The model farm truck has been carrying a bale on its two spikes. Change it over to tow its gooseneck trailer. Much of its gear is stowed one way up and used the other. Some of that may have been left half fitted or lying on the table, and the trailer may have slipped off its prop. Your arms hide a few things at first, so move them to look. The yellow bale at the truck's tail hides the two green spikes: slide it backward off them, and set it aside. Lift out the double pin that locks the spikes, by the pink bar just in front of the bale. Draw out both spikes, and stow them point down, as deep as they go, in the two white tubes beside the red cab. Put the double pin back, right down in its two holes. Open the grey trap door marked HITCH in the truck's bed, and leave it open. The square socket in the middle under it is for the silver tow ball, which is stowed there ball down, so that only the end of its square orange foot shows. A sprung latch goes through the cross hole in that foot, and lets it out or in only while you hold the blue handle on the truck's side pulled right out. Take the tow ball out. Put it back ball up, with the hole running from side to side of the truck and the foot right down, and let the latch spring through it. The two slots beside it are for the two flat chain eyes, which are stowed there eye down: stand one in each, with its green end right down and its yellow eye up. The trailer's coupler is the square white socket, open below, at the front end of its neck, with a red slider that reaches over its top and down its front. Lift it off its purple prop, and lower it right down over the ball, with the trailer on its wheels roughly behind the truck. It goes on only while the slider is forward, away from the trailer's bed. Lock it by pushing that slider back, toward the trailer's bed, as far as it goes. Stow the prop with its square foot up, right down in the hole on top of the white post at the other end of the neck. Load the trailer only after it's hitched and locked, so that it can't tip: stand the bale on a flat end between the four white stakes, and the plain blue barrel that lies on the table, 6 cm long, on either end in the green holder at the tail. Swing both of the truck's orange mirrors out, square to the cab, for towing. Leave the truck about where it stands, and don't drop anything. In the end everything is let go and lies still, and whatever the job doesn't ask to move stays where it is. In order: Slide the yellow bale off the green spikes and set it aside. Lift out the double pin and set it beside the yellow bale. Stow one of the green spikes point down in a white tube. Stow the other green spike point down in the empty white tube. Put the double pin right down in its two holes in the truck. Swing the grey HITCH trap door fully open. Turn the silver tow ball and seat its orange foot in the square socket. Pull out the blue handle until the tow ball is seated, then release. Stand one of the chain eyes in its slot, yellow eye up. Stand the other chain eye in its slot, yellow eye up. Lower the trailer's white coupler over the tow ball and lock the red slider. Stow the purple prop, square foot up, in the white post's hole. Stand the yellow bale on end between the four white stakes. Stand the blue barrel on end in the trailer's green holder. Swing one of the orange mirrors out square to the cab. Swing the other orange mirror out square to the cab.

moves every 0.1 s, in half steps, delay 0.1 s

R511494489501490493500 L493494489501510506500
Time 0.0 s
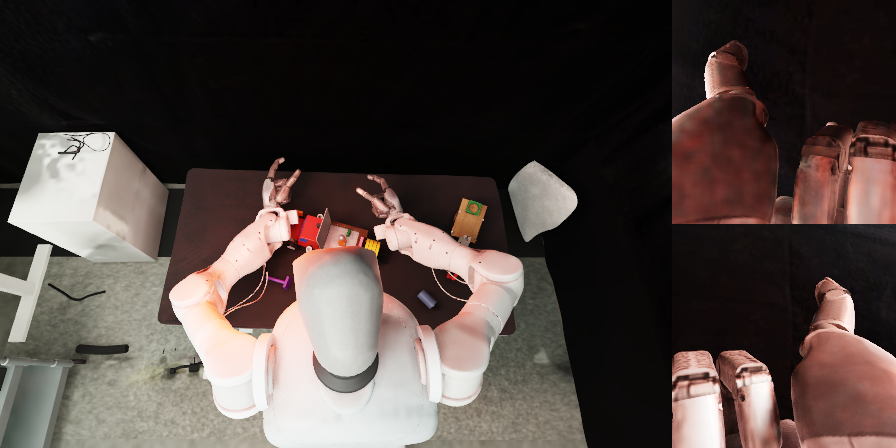C567 R520775396409503542464443426094e599726306 L461765408572483567448552568098e406738294

R520490478503482487500 L486490482502518514500
R542482462501472476500 L471484462500530526500
R555476446499462469500 L465480444498542532500
R573468433498458463500 L446480422494546541500
R584468419495456458500 L440480402489550547500
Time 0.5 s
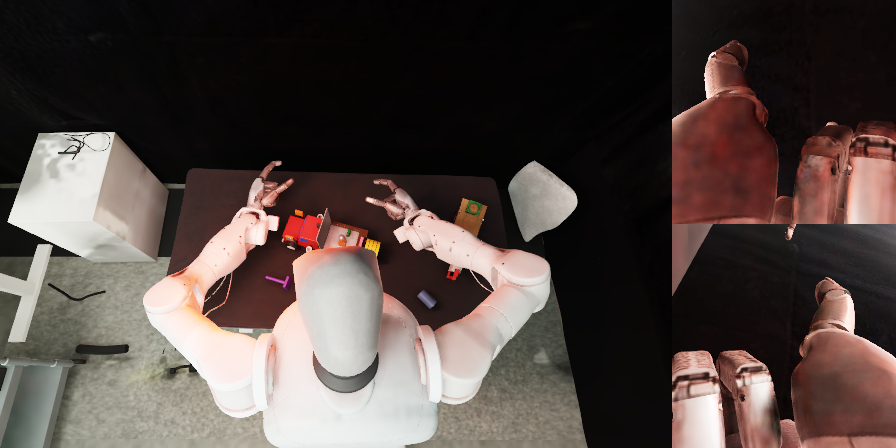C567 R529771386404523516474449418094e609714300 L455762397590500544460543581098e394728288

R588468417492460455500 L434486393483546548500
R587470415490464457500 L439490389481540546500
R588472414490468457500 L439494386480534545500
R585476414492472458500 L441496388480530545500
R583480413489472459500 L444500387480526545500
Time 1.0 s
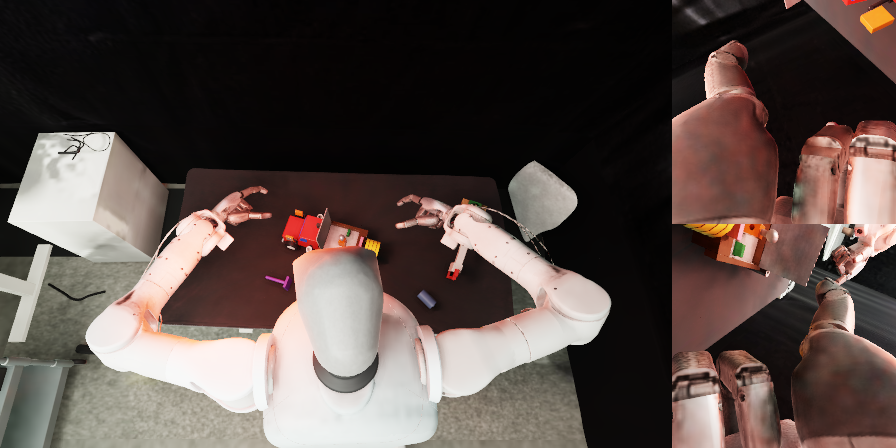C567 R551763362422559479485450414094e623697281 L439759367589545502476544587098e380710267

R583482413488472457500 L445502386481524544500
R572486427491476463500 L446502387481524544500
R561492438493478467500 L448504388481522544500
R540496455494484475500 L459504407484516536500
R527496473495490483500 L466504423488514531500
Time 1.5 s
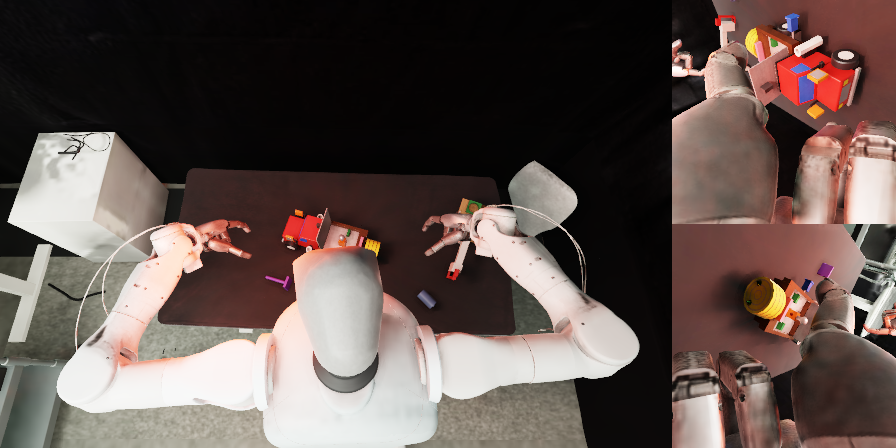C567 R569760342454578458487448416094e627695265 L426760337561574472477550583098e377703248

R513498487498494493500 L475502447491510521500
R502500497 L483500469496504512500
L493500487498502506500
L498500496
hold
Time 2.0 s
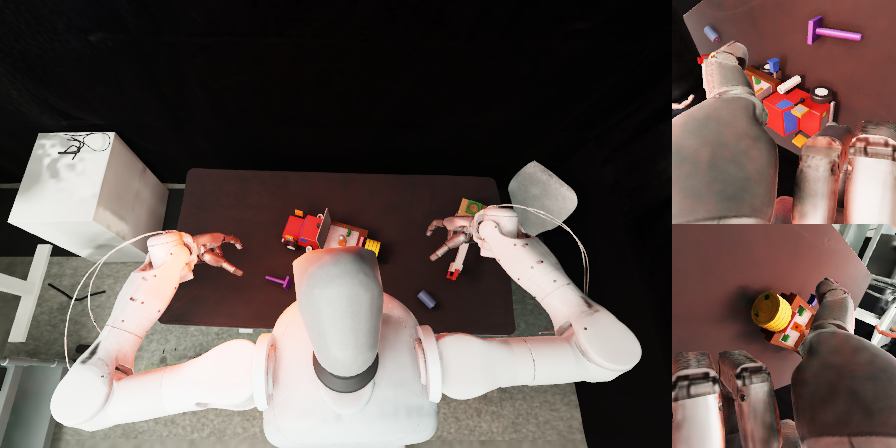C567 R571759339460580455488447416094e627695264 L421760327548580465475551582098e378702241

hold
R483522505495506509500
R467544510492512519500
R448570515489520530500
R431590520488528539500
R420602518490534543500
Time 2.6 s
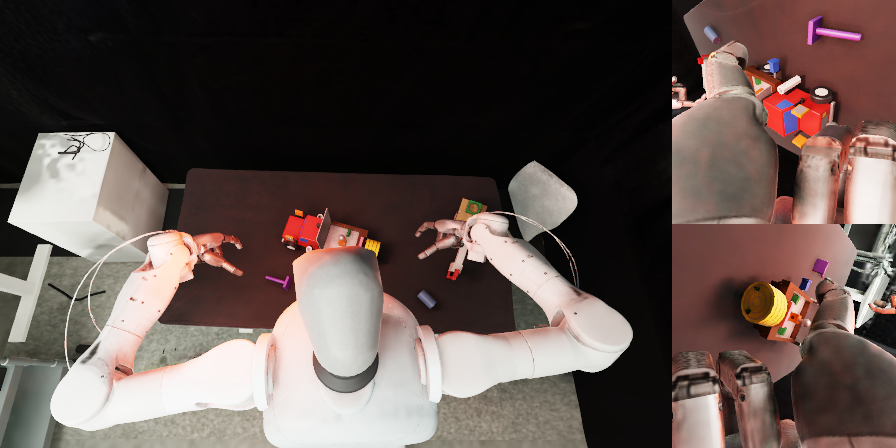C567 R563771343441568457488440421094e625697271 L421760327548580465475551582098e378702241

R414606519492540542500
R418594514494542541500
R421584507494542536500
R442558503497530526500
R460534499499520517500
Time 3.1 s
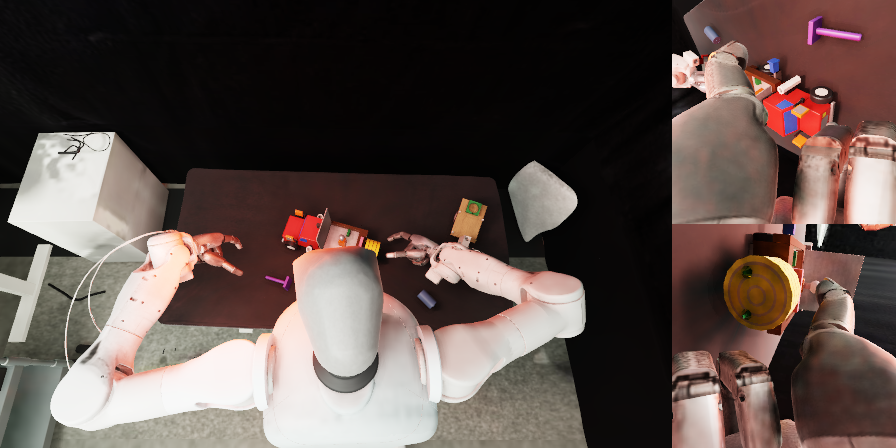C567 R543795347409538484484431430094e619708288 L421760327548580465475551582098e378702241

R482514501500512510500
R494504498
hold
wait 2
R479506501500498500490
R460514499500498500490
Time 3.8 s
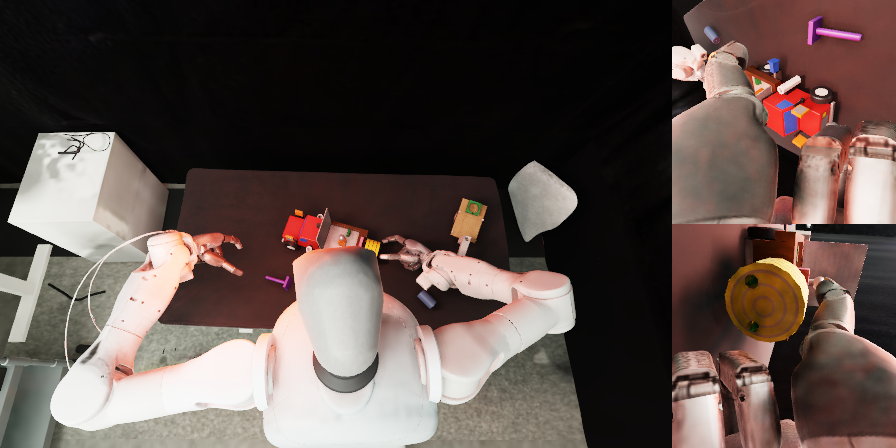C567 R538798347406532490484430431091e617713291 L421760327548580465475551582098e378702241

R458514498
R464512497
R481508498500500500479
R496502499500500500479
R503502500498500499491
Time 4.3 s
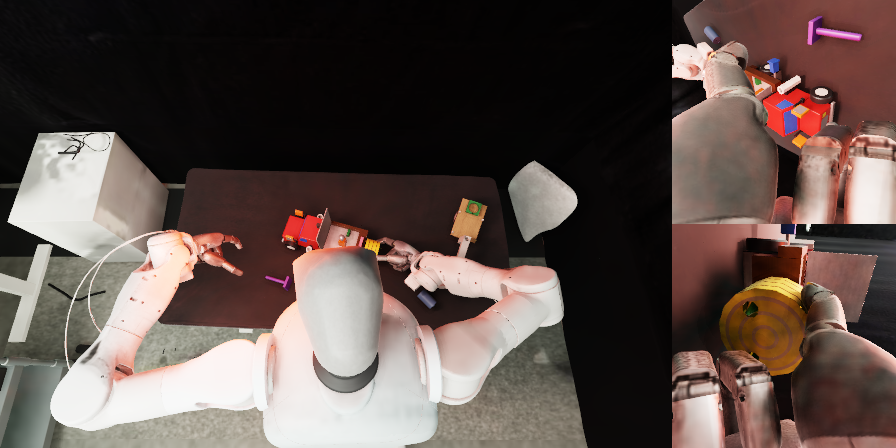C567 R530801347406532489485430431074e613716294 L421760327548580465475551582098e378702241

R503502500498500499491
R502502501500500500491
R522502494
R543502488
R554502484
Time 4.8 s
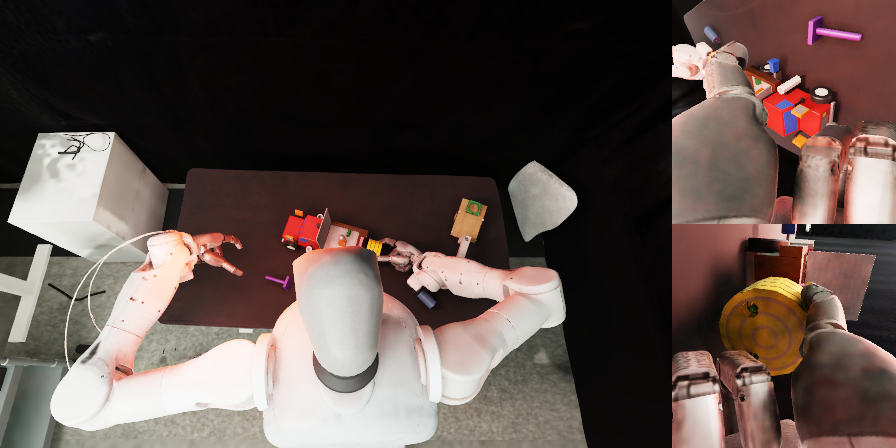C567 R533801346406531489485430431074e614715293 L421760327548580465475551582098e378702241

R556502483
R551498487504496495490
R545496492507492491490
R539490508518478476490
R536488518530466465490
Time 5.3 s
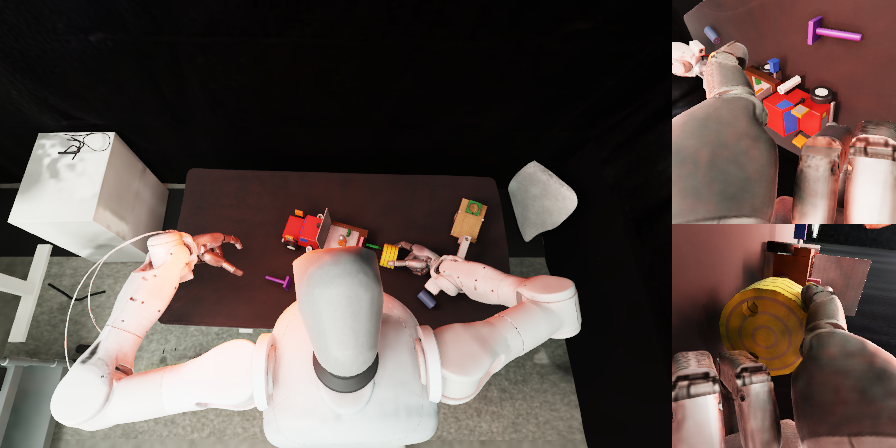C567 R546801343409539485484434427074e619711288 L421760327548580465475551582098e378702241

R536484536539458457490
R538484545543452448490
R529484553546450445490
R521484557545450446490
R514486557543450448490
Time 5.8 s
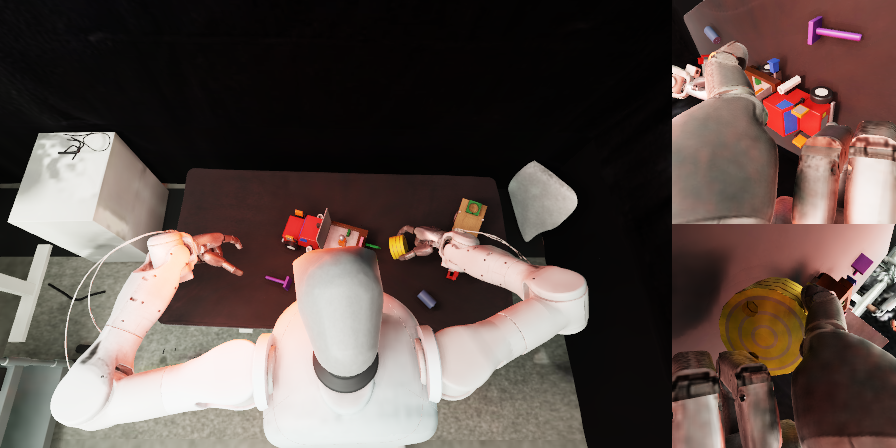C567 R555798352442578477496469405074e619704289 L421760327548580465475551582098e378702241

R510488559545448446490
R504490556543444448490
R499492553543444448490
R496498548541444448490
R494502543538442448490
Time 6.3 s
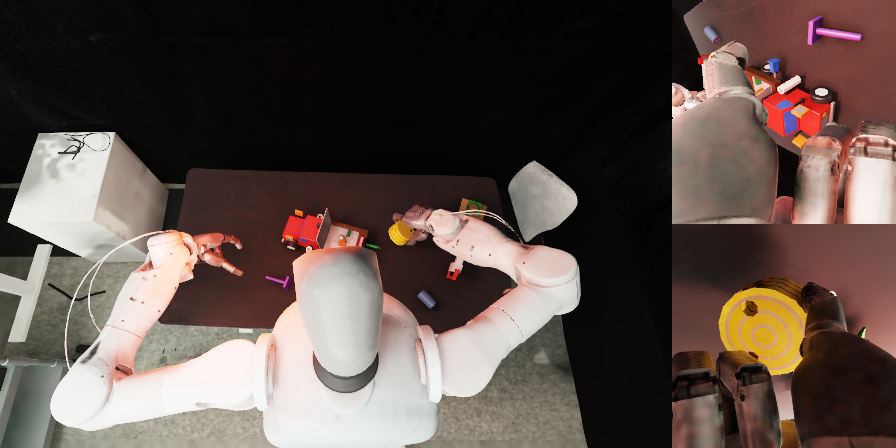C567 R557795367501600504544503410074e613698300 L421760327548580465475551582098e378702241

R494504536533446455490
R495506529528450461490
R495506519521462470490
R497506513514472478490
R499504507508480486490e470476525
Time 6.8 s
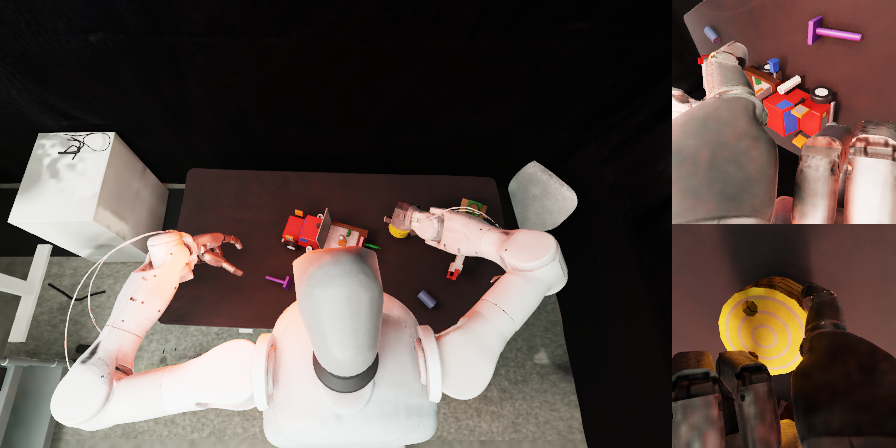C567 R555797375527589537579501439074e605694308 L421760327548580465475551582098e378702241

R499502504503488492490e470472525
R499506507502496494490
R500516503
R501512498
Re489492507
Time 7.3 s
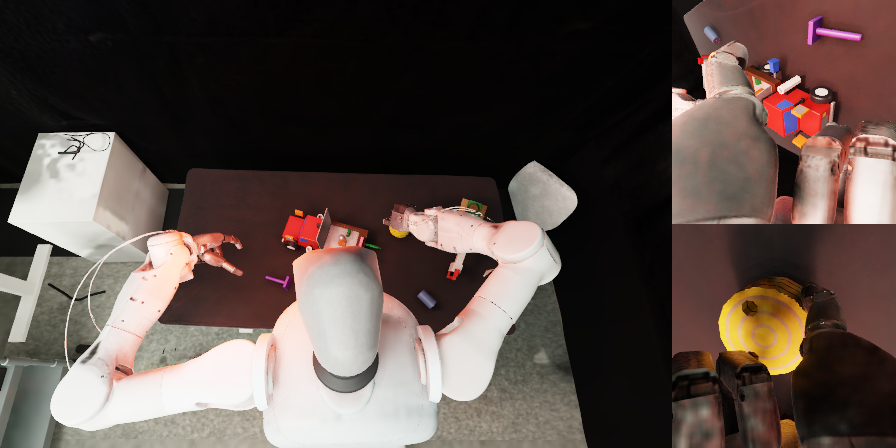C567 R555800375530586541583498445074e600692312 L421760327548580465475551582098e378702241

Re489490507
hold
hold
hold
hold
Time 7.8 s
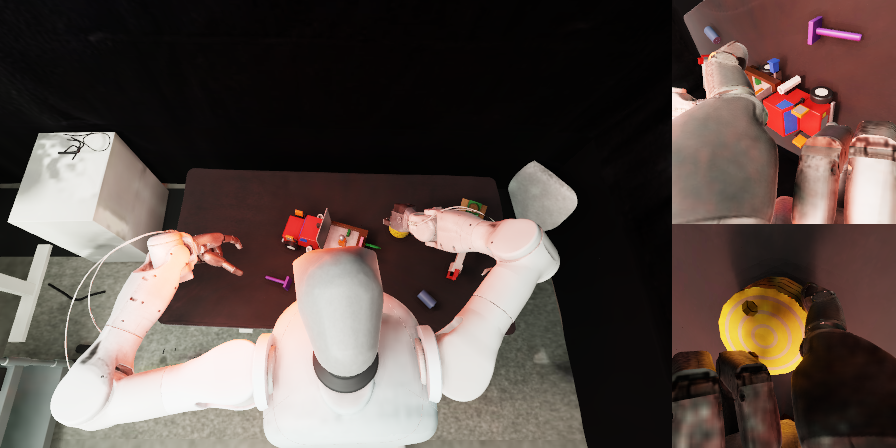C567 R555800375530586542583498445074e599691313 L421760327548580465475551582098e378702241

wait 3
R498512499
R500524497
R500518497
R498506499e478488516
R497500500502498501523e479484514
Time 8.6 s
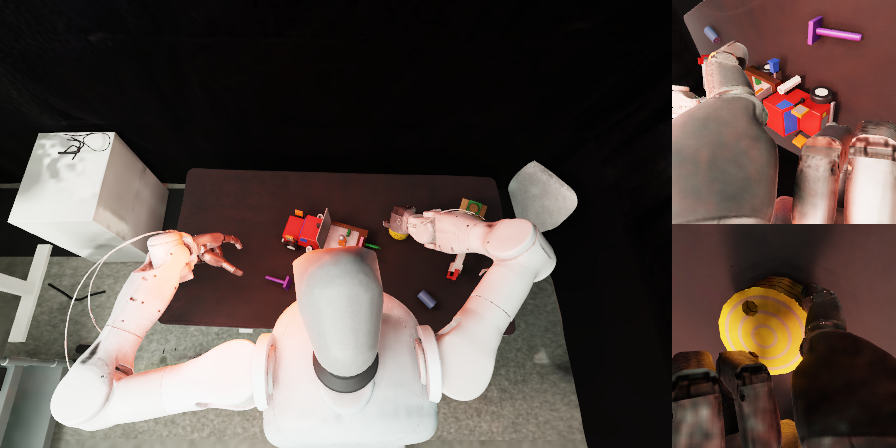C567 R556803375530586541583497445074e598693314 L421760327548580465475551582098e378702241

R498498503503498500523
R500500500500500500513
hold
hold
hold
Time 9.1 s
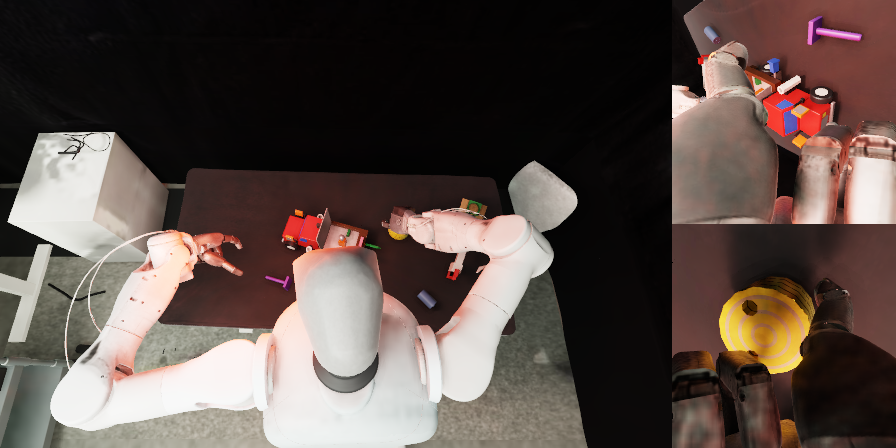C567 R555803375530586542584498445092e595691316 L421760327548580465475551582098e378702241

hold
R495480491
R486460482
R479450476499500502494
R473446469495498503494e499448489
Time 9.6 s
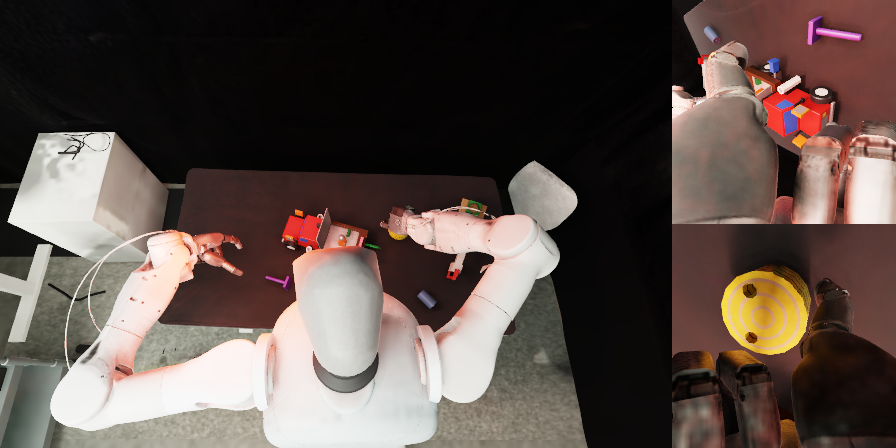C567 R553797372529586542584498445092e596686314 L421760327548580465475551582098e378702241

R446446458484492510474e491446493
R420446450478486516477
R405452443476480514468
R399458441477474513478
R402474446480474510480
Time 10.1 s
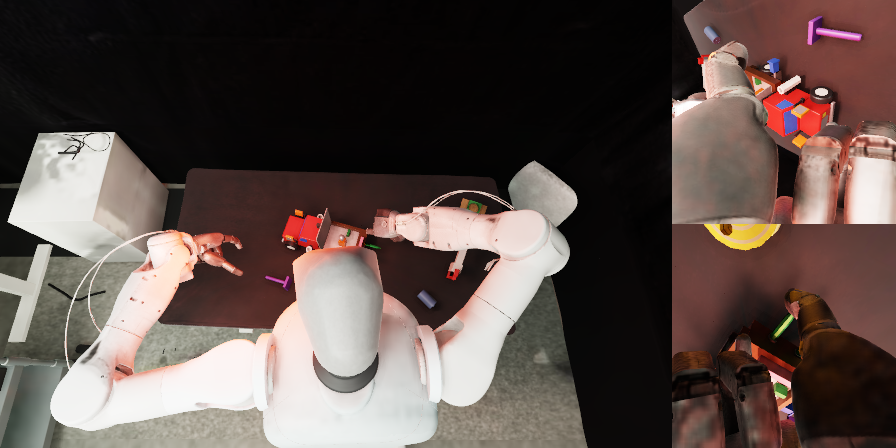C567 R534784359515595528590499456044e594677313 L421760327548580465475551582098e378702241

R407486453484476508488
R430500466486482505495
R453510479489488501500
R477508490494494501500
R492502497
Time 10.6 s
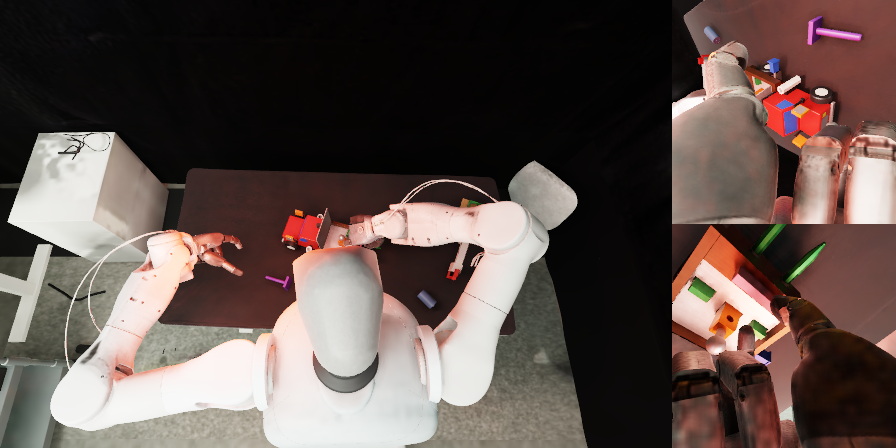C567 R516782350507598518596499472026e586677318 L421760327548580465475551582098e378702241

hold
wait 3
R504522501500500500491
R506544502498500499491
R503544502
R502538504
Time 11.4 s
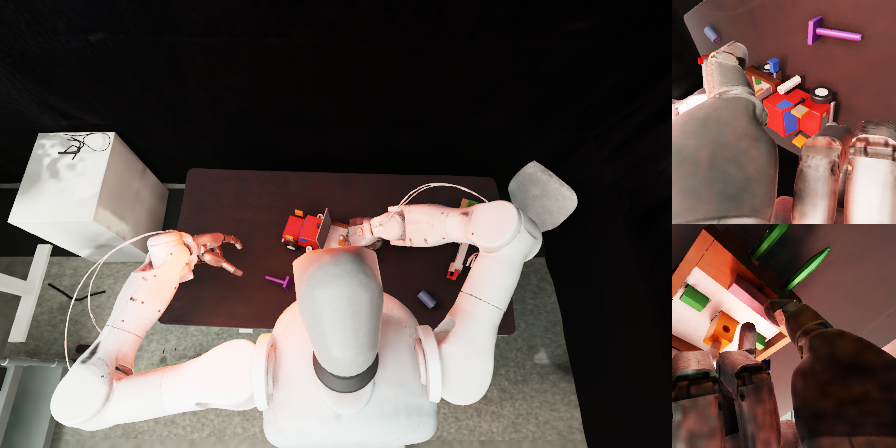C567 R516788350507598517596498472017e584680320 L421760327548580465475551582098e378702241

R503522502500500500484
R500506500500500500484
R500500500500500500494
R500500500500500500494
R500500500500500500494
R502476501
R502454501
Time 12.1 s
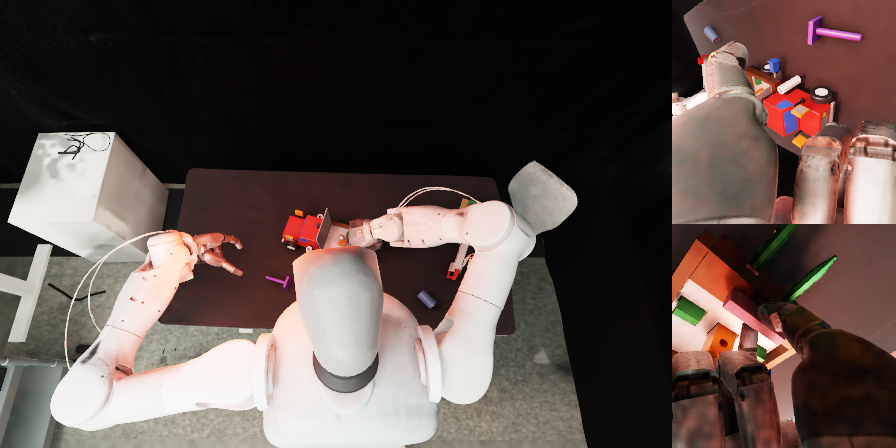C567 R516790350507598517596498472008e584682321 L421760327548580465475551582098e378702241

R502448501
R502448501
R503464502502502501495
R503480505500506503495
R516482515499522504495
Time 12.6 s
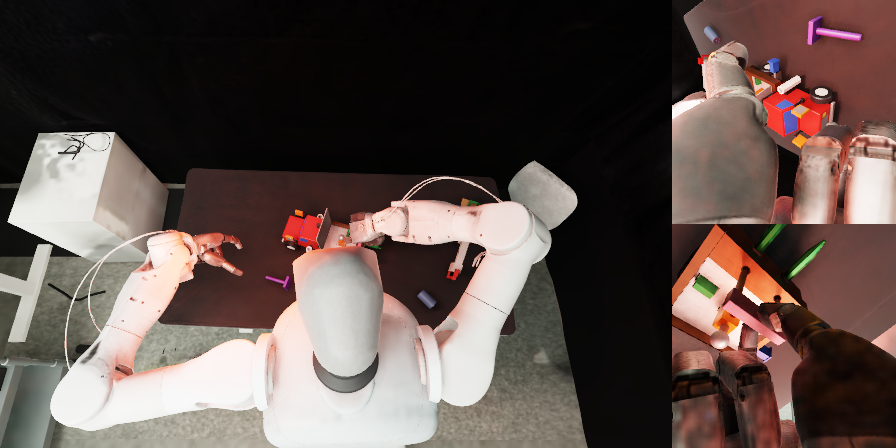C567 R516779351506598517596499471008e588675317 L421760327548580465475551582098e378702241

R529480525498536506495
R554484545498554506495
R576490559498568506495
R595504567499576502495
R609516572498578496495
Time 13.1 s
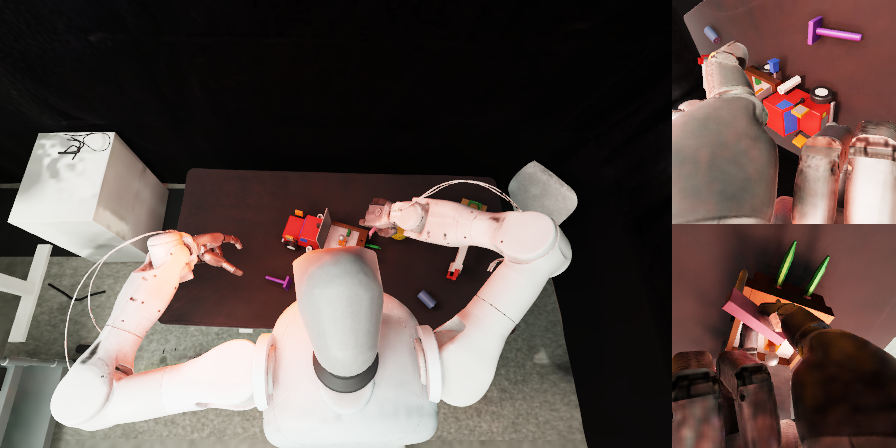C567 R530776362508599512572502430007e597676311 L421760327548580465475551582098e378702241

R597526561498568493495
R583532550499560494495
R557528532499542494495
R533524516498528496495
R514522508498514499495
